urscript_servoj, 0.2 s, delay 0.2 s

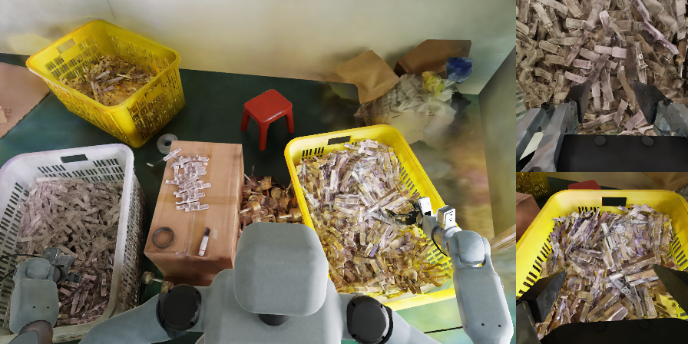R joints -134 27 104 113 64 -33 -32, 425 -455 199, 76 30 -58, 38 -93 1, 101. L joints 143 -25 -88 -73 -40 36 40, 166 784 -57, 19 14 -97, 3 -99 -14, 50. Camera -145 26 1205, 57 3 -82, 5 -100 0
servoj([-2.3350, 0.4794, 1.8112, 1.9729, 1.1154, -0.5824, -0.5618]) # right
rq_move(0) # right
servoj([2.4975, -0.4391, -1.5304, -1.2735, -0.7040, 0.6301, 0.7040]) # left
rq_move(129) # left

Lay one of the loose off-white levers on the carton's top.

servoj([2.3852, -0.4378, -1.3227, -1.1631, -0.8999, 0.6128, 0.5871]) # left
rq_move(171) # left
